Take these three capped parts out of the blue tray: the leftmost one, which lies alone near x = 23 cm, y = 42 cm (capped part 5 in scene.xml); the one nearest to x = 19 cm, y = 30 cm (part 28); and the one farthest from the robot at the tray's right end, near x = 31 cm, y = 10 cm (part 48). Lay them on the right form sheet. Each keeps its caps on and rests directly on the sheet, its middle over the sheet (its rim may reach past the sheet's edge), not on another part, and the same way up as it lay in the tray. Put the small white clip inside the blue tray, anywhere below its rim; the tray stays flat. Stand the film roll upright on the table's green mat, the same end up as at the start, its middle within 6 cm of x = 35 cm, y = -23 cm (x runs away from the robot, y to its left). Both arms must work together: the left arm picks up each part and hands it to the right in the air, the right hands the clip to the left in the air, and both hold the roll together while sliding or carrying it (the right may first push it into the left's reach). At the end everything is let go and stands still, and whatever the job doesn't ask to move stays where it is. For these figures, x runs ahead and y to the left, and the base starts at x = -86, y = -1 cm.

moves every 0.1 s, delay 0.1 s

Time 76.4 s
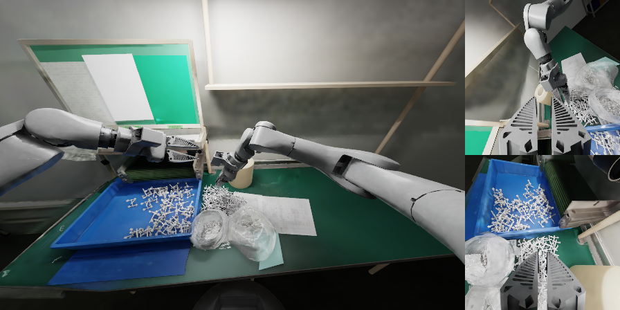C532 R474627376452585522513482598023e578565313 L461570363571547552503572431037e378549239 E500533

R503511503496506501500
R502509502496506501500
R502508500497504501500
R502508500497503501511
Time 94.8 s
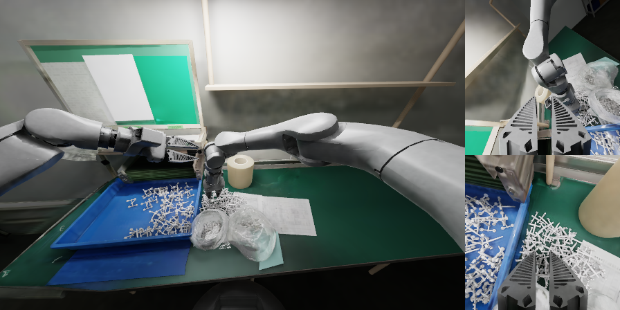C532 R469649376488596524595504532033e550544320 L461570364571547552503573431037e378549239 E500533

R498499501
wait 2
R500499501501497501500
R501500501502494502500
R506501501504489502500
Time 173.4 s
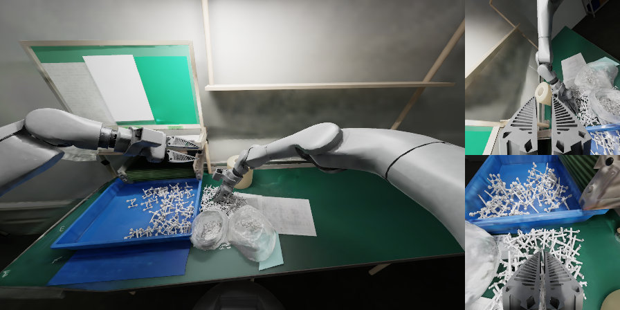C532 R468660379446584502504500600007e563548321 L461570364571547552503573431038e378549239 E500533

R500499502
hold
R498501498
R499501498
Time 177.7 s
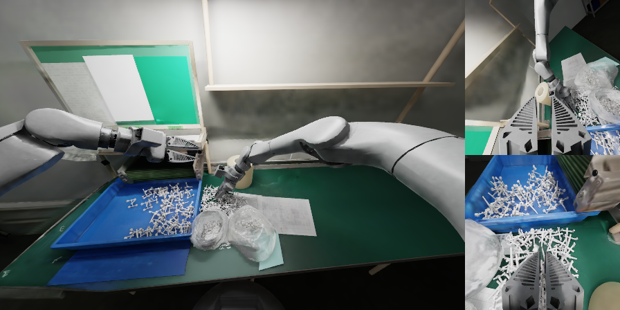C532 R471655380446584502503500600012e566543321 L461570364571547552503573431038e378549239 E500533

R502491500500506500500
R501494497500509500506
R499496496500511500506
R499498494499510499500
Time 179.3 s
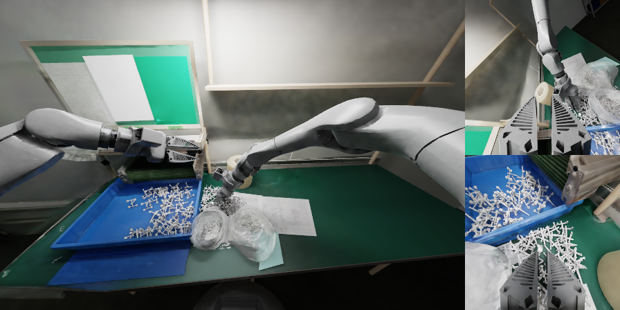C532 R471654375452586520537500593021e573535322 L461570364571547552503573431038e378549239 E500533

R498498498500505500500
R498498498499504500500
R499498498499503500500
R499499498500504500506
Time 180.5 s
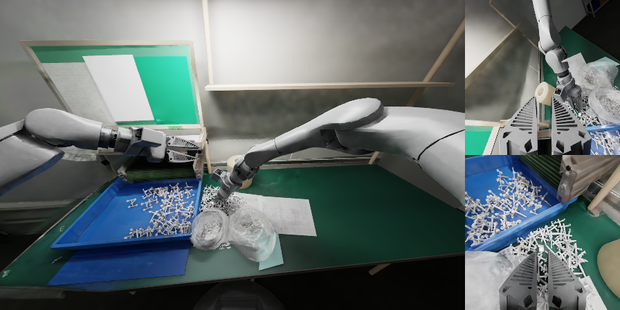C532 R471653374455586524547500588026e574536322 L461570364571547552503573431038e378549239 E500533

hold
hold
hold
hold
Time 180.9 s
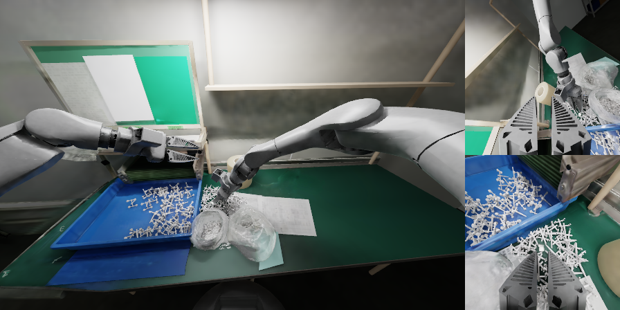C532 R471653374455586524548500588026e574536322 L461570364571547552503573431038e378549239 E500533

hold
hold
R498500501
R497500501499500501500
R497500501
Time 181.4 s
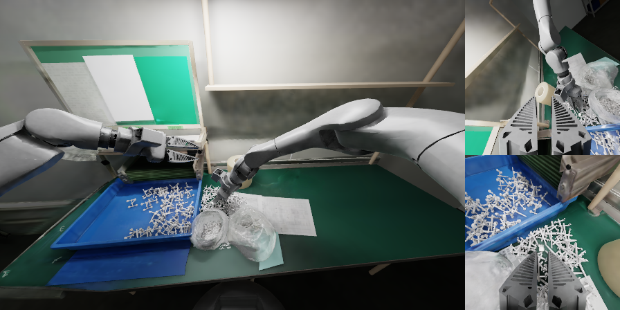C532 R471653374455586524548500588026e574536322 L461570364571547552503573431038e378549239 E500533

R496501500498500501500
R495500500497500501500
R496500499
R496500499498500501500
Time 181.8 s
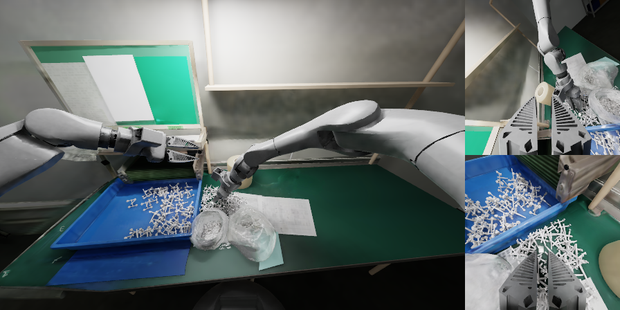C532 R470653375454586522548503588026e573537322 L461570364571547552503573431038e378549239 E500533

R496501499498499502500
R495500500498500502500
R496500500498500501500
R495500500498500501500
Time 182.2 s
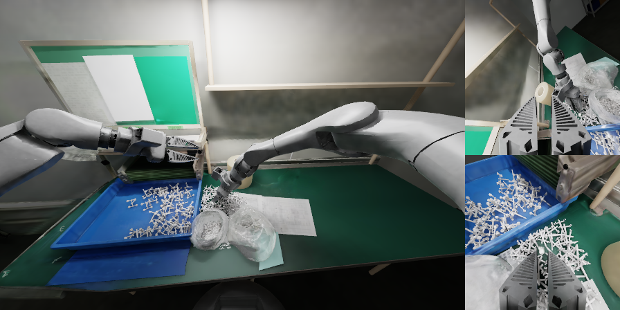C532 R469653375453586520548505588026e573538322 L461570364571547552503573431038e378549239 E500533

R495500499497500501500
R495500499
R496501499
R496501498499499501500
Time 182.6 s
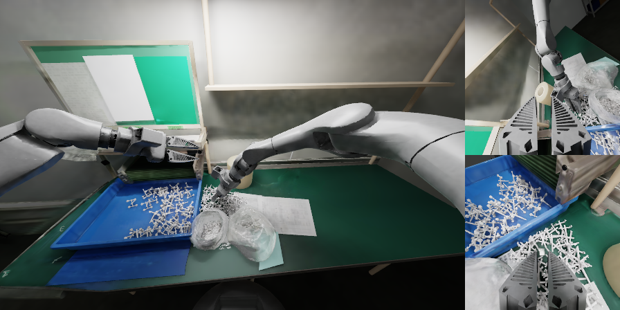C532 R468653375453586519548508587026e571538322 L461570364571547552503573431038e378549239 E500533

R496501499
R496502500499500501500
R496502500
R496501499
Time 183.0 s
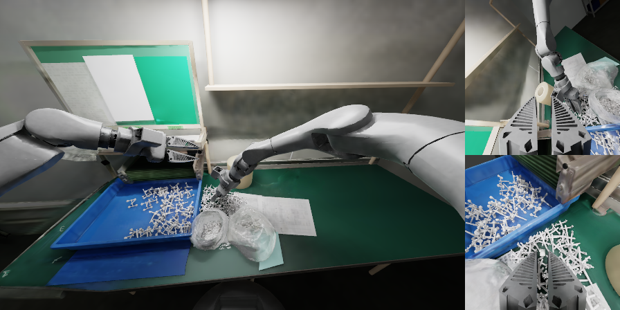C532 R468654375452586518548509587026e570539322 L461570364571547552503573431038e378549239 E500533

R496501499
R496502499
R497502499
R496502499
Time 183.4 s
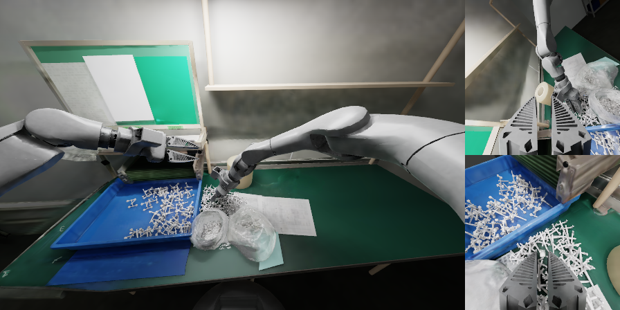C532 R467655376452586517548509587026e570540322 L461570364571547552503573431038e378549239 E500533

R496502500
R496502500
R497501500
R497501499
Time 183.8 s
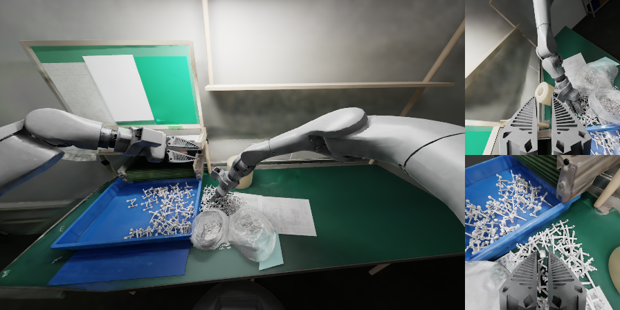C532 R466655376452586517548509587026e569541322 L461570364571547552503573431038e378549239 E500533

R497502500
R496502500
R496502500
R497501500
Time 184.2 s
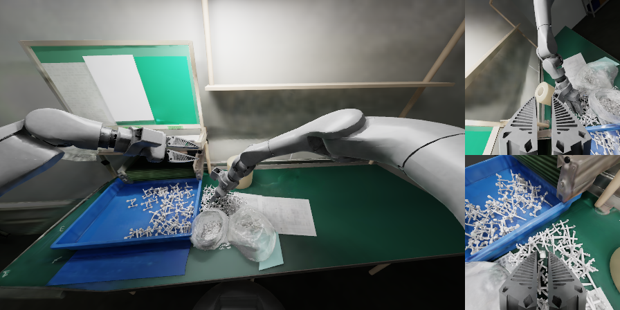C532 R466656376452586517548510587026e569541322 L461570364571547552503573431038e378549239 E500533

R498500500
R498499500
R498499499
R498499499
hold
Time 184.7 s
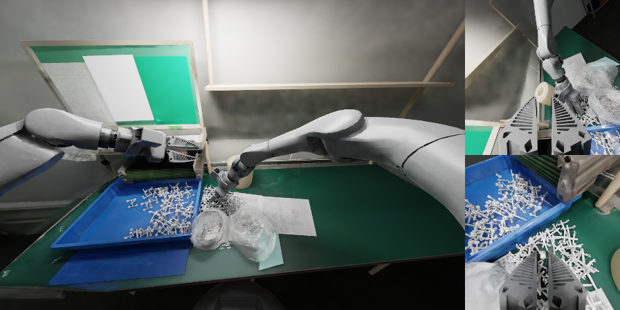C532 R466656376452586517548510587026e568541322 L461570364571547552503573431038e378549239 E500533

hold
hold
hold
hold
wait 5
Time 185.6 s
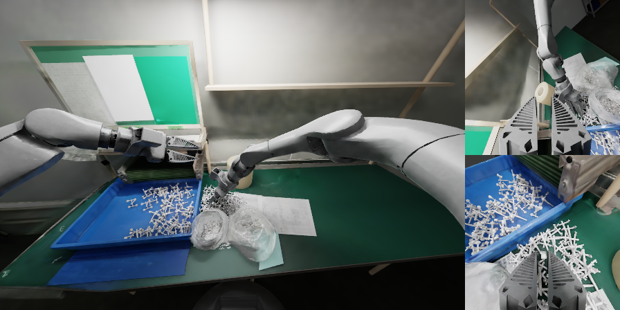C532 R465656375451586517548510587026e568541322 L461570364571547552503573431038e378549239 E500533

hold
R500501501
R499502501
R499503502500500500495
R500504501499500500495
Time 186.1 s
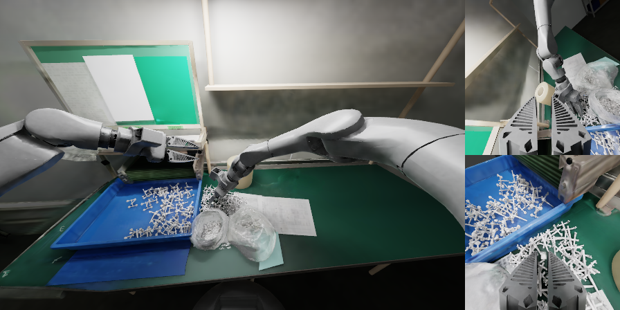C532 R465656376451586517548510587025e568541322 L461570364571547552503573431038e378549239 E500533

R501504500
R501504499
R502504498
R502504498
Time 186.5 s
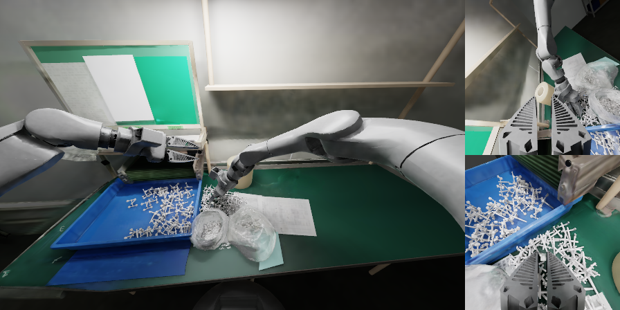C532 R464656376451585517547510587021e567542322 L461570364571547552503573431038e378549239 E500533

R503504499
R502503499
R501502500
hold
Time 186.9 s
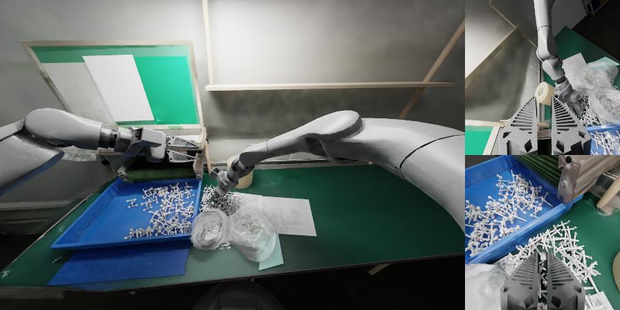C532 R465657376451586516548510587021e567542322 L461570364571547552503573431038e378549239 E500533

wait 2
R500501500
R499502500
R499503501
R499503501
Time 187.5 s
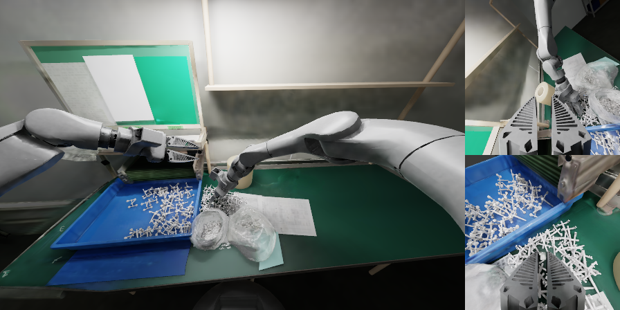C532 R465657376451586516548510587021e567542322 L461570364571547552503573431038e378549239 E500533

R499503501
R499502500
R499502500
R498502500
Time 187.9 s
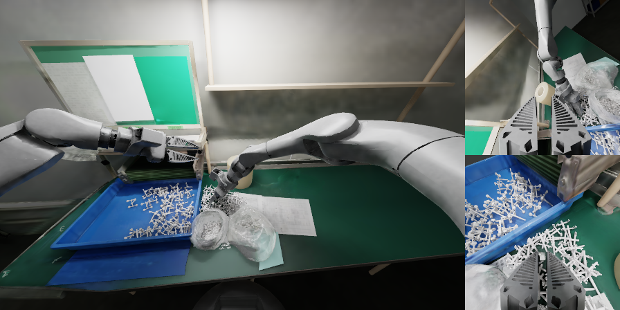C532 R465658377451586516548510587021e566543321 L461570364571547552503573431038e378549239 E500533

R498502500
R499502500
R499502500
R499503500
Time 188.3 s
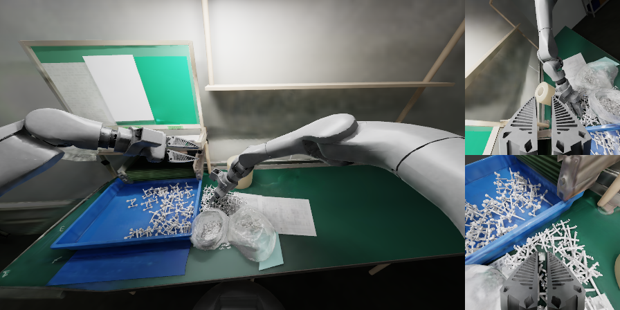C532 R465659377452586516548510587021e566544321 L461570364571547552503573431038e378549239 E500533

R498503500
R500500500
R500500500
R500499500
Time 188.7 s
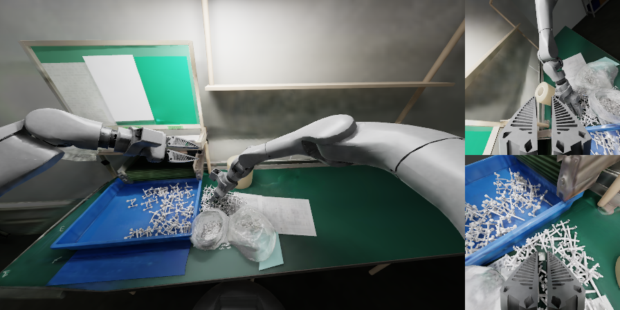C532 R464659377451586516548510587021e566544321 L461570364571547552503573431038e378549239 E500533

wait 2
R501500499
R501500498
R502500498
R502500500
R502500500
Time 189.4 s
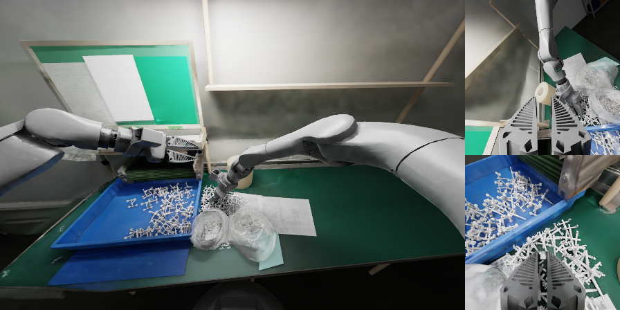C532 R465659376451586516547511587021e566544321 L461570364571547552503573431038e378549239 E500533

R502500500
R502499501
R502498502
R502498502
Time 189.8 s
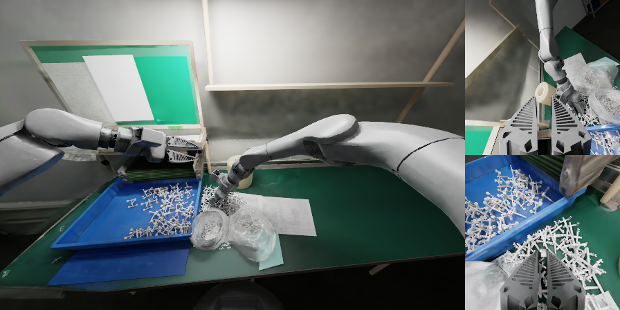C532 R466660375452586515547511587021e567544321 L461570364571547552503573431038e378549239 E500533

R502499502
R503499502
R503499502
R502499503
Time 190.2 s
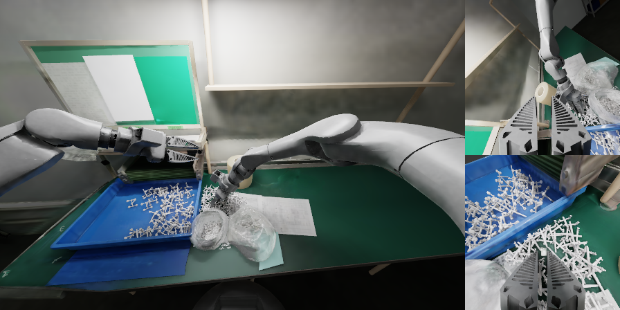C532 R466660374451586515547511587021e568544321 L461570364571547552503573431038e378549239 E500533

R501499504
R501499504
R501499503
R501499503
R501499503
R500499502
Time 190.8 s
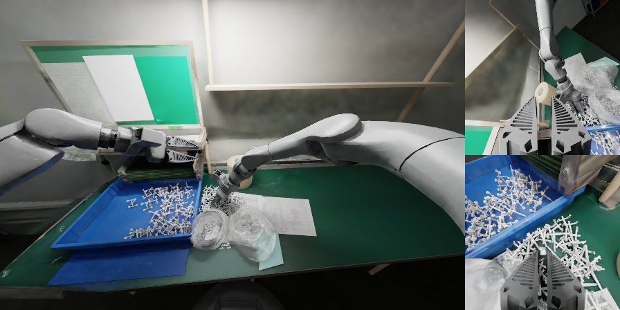C532 R467660375451586516548511587021e568544321 L461570364571547552503573431038e378549239 E500533

hold
hold
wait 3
R499500500502500498500
R499501500504500495500
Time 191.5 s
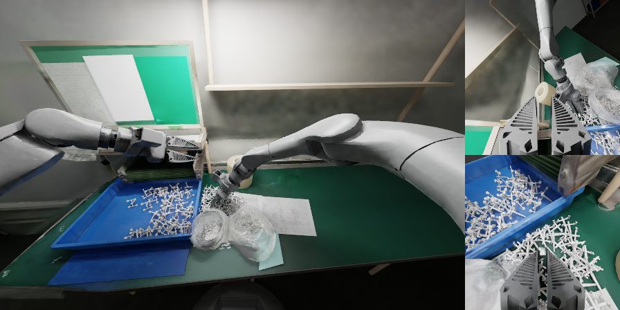C532 R467660376452586517548510587021e568543321 L461570364571547552503573431038e378549239 E500533

R498502497504499494500
R498502497504499494500
R498502497502499496500
R498502497501500497500
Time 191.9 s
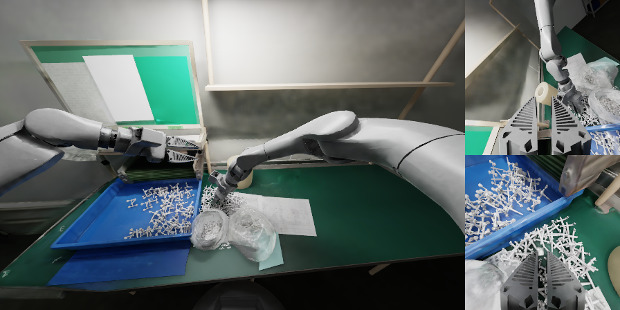C532 R467660376458588522548501588021e566542322 L461570364571547552503573431038e378549239 E500533

R499502499
R500502499
hold
hold
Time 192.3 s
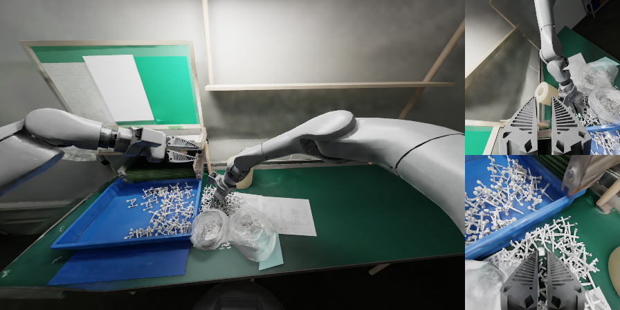C532 R467661376459589523548499588021e564542322 L461570364571547552503573431038e378549239 E500533

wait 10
R499500499
hold
R498500499
hold
hold
hold
hold
hold
hold
hold
R500501500500500500495
R500501500500500500495
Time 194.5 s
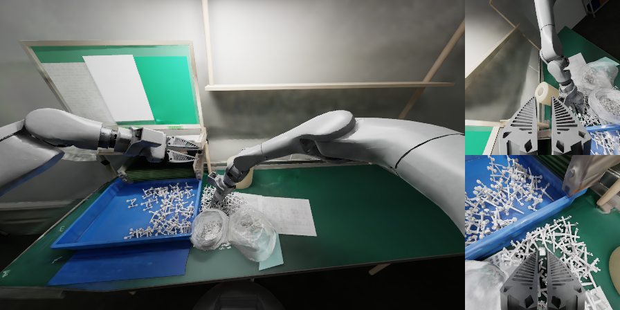C532 R467661375460589523548499588020e564542322 L461570364571547552503573431038e378549239 E500533

R500500500500500500495
R500500501500500500495
R500500501500500500495
R500500501500500500495
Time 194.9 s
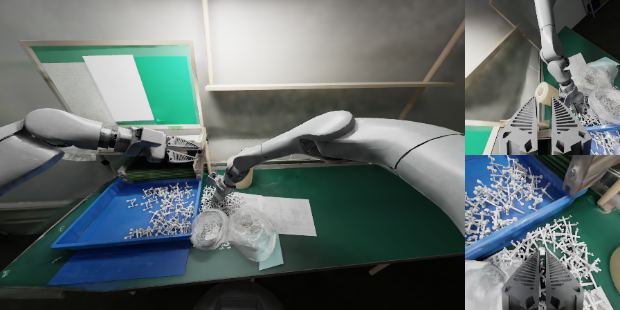C532 R466661375460589523548499588012e564542322 L461570364571547552503573431038e378549239 E500533

R500500500500500500495
R500500500500500500495
hold
hold
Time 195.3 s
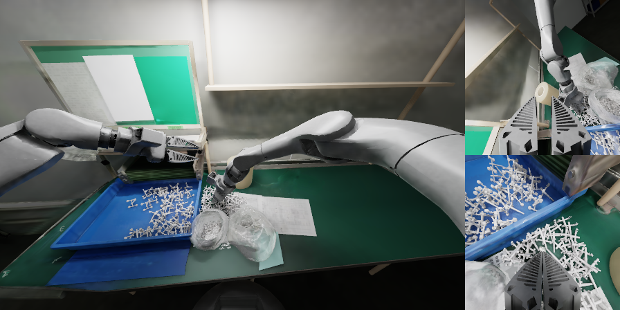C532 R466661375460589523548499588000e564542322 L461570364571547552503573431038e378549239 E500533

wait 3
R500500500500500500522
R500500500500500500522
R500500500500500500516
hold
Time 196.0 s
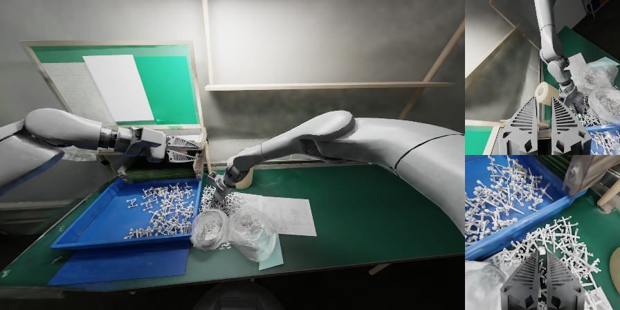C532 R466661375460589523548499588021e564542322 L461570364571547552503573431038e378549239 E500533

hold
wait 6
R500500501499500498500
R500500502498500496500
R500501502498500496500
